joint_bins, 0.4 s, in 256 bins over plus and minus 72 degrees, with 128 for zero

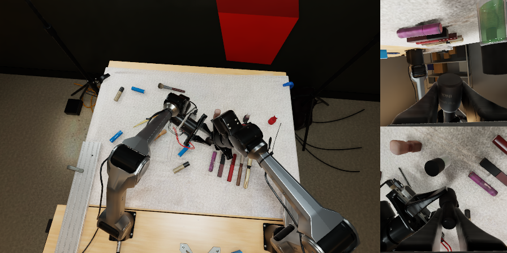R joints 38 91 -79 63 -4 84, 312 -32 156, 20 25 -95, -85 -43 -29, 16. L joints -23 126 -95 79 72 -82, 325 -20 107, -43 -85 -29, 88 -47 6, 28. Camera 80 47 904, 35 2 -94, 8 -100 1

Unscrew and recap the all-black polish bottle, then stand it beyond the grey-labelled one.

128 128 128 128 128 136 0 128 128 128 128 128 128 121
